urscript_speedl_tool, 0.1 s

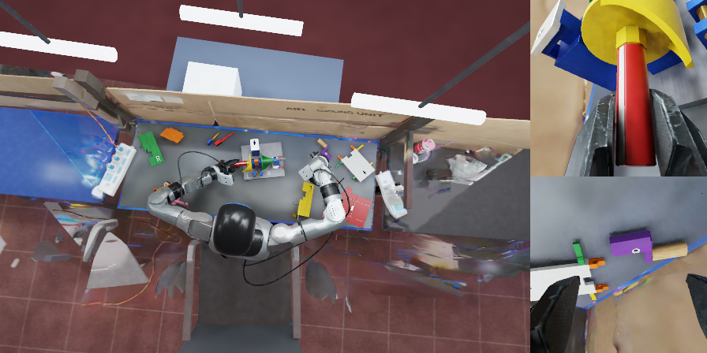R 237 1167 245, 28 91 30, -61 -8 79, 68. L -113 1199 239, 83 34 45, 8 71 -70, 19. Camera 1270, 0 99 15, 100 0 0

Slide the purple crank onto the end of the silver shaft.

speedl(in_tool([0.013, 0.009, 0.069, -0.06, -0.37, -0.28]), a=5) # right
rq_move(41) # right
speedl(in_tool([0.000, 0.000, 0.000, 0.00, 0.00, 0.00]), a=5) # left
rq_move(255) # left
